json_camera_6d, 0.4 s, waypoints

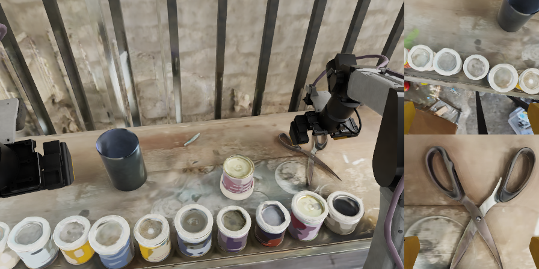R 292 9 837, -4 46 89, 99 -12 11, 93. L -258 66 468, -13 31 94, 96 -19 19, 94. Camera 679, 0 -71 -70
{"right": {"position": [0.292, 0.009, 0.837], "rotation": [-0.157, -0.878, 0.452, 0.987, -0.122, 0.106], "gripper": 0.093}, "left": {"position": [-0.258, 0.066, 0.468], "rotation": [-0.235, -0.932, 0.276, 0.963, -0.186, 0.193], "gripper": 0.094}}

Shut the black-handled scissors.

{"right": {"position": [0.297, 0.024, 0.853], "rotation": [-0.164, -0.862, 0.479, 0.985, -0.117, 0.126], "gripper": 0.094}, "left": {"position": [-0.257, 0.066, 0.468], "rotation": [-0.237, -0.932, 0.275, 0.963, -0.188, 0.193], "gripper": 0.094}}
